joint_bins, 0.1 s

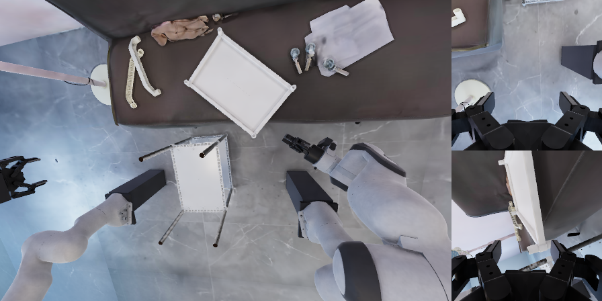R joints 23 36 -24 -155 124 88 -117, 389 -408 125, 50 83 -24, -37 -5 -93, 65. L joints -1 -42 0 -153 0 112 46, 330 572 416, 1 0 -100, -100 3 -1, 85. Camera 513 -261 882, -22 17 -96, -5 -98 -17

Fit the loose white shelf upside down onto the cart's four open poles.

126 132 132 130 134 122 119 168 128 128 128 128 128 128 128 255
